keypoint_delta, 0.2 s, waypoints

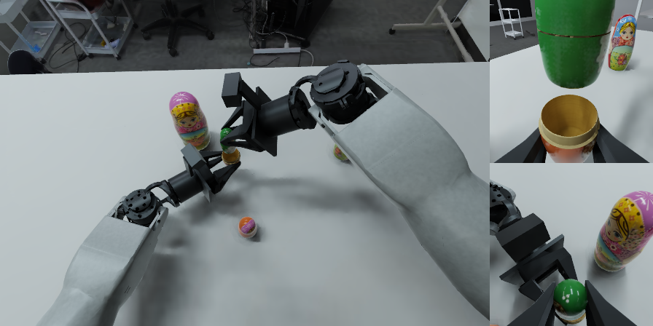R -46 387 247, -82 57 7, 8 0 100, 24. L -47 492 250, 81 13 57, 58 0 -82, 36. Camera 559, -3 90 44, 100 3 0

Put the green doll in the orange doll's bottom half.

R500507499500499512498499491 L500500500494500508506500492
